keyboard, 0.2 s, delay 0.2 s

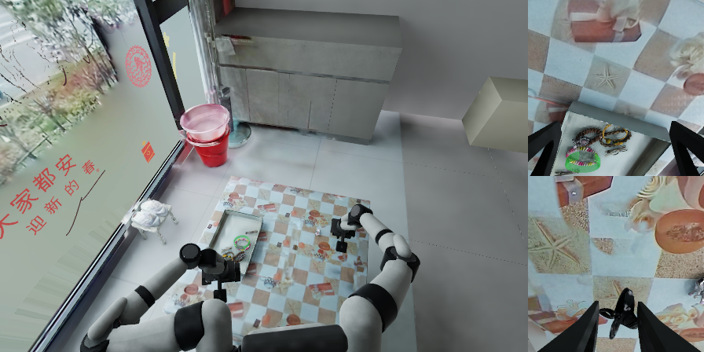R 309 1096 618, 4 98 17, -97 -1 25, 32. L -189 1000 381, -4 100 1, -99 -4 -11, 89. Camera 1148, -3 74 67, 100 3 0

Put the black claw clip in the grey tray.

R> a21 r11 s3 k1 e2 j1 x32 L> x1
